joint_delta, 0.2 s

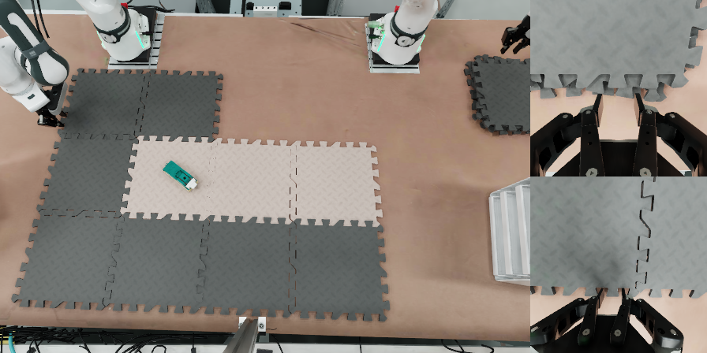R joints -19 10 -9 -161 12 173 -131, 315 -719 20, 1 -3 -100, 100 0 1, 40. L joints 39 1 46 -157 -13 157 98, 40 916 81, 7 0 -100, -2 -100 0, 42. Camera 872 45 1041, -32 -2 -95, -2 100 -1

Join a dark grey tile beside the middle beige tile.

R530446454481445472542502 L500500500500500500500499
